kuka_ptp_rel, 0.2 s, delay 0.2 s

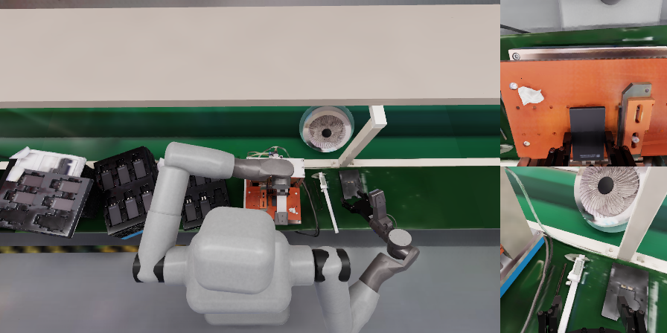R joints -41 16 61 -118 10 24 71, 263 -438 153, 76 32 -57, 38 -93 -1, 70. L joints -101 -11 111 -86 -13 -1 -68, 276 -139 130, 0 0 -100, 2 100 0, 41. Camera -7 -34 1206, 36 1 -93, 0 -100 -1

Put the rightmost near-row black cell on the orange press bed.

L: PTP_REL {A1 0.29, A2 -0.04, A3 -0.14, A4 0.16, A5 0.27, A6 0.02, A7 -0.16}
L: GRIP(30.5)
